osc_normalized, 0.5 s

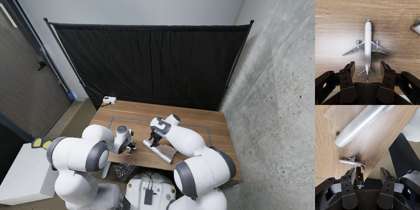R 405 11 191, -17 52 -84, -95 -31 0, 50. L 395 206 73, 8 1 -100, 1 -100 -1, 50. Camera -90 -57 1151, 69 4 -72, 9 -100 3

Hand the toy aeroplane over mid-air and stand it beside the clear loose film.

[0.000, 0.000, 0.000, 0.000, 0.000, 0.000, -0.17, -0.001, -0.003, -0.007, 0.000, 0.000, 0.000, -0.19]
